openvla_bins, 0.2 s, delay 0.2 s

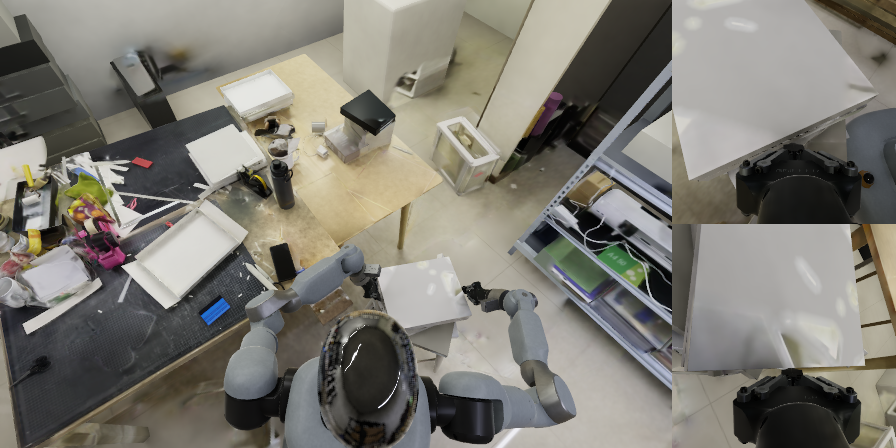R 511 268 1456, -39 -3 92, -13 -99 -9, 0. L 180 312 1425, 45 62 64, -26 78 -57, 0. Camera 1283, 0 -55 -84

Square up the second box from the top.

128 128 128 127 128 128 0 128 128 128 128 128 128 0
